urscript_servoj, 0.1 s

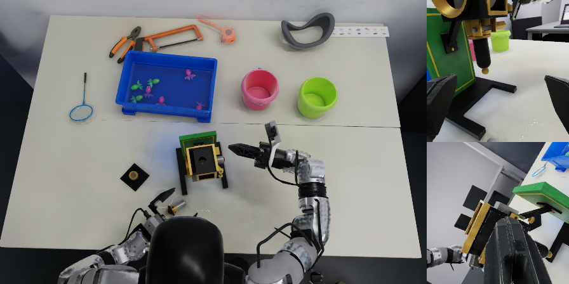R joints -54 -47 21 35 75 57 62, 330 -84 216, 23 97 1, 51 -11 -86, 0. L joints -12 46 -62 9 -13 -52 17, 206 43 108, 68 -73 11, -72 -68 -11, 82. Camera 24 -32 1079, 35 0 -94, 2 -100 1
servoj([-0.9383, -0.8249, 0.3717, 0.6050, 1.3119, 0.9951, 1.0783]) # right
rq_move(255) # right
servoj([-0.2112, 0.8076, -1.0876, 0.1551, -0.2313, -0.9040, 0.2916]) # left
rq_move(3) # left

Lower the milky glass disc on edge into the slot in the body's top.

servoj([-0.3022, 0.9738, -1.1639, 0.1683, -0.4800, -0.8884, 0.0534]) # left
rq_move(1) # left
